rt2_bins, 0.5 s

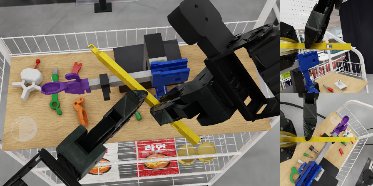R 457 -13 254, 23 48 -85, 71 -68 -19, 12. L 476 20 254, 70 -71 -11, 5 20 -98, 14. Camera 239 38 774, 43 -3 -90, -8 -100 0

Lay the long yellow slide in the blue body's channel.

0 128 128 128 128 128 128 255 128 128 129 128 128 128 175
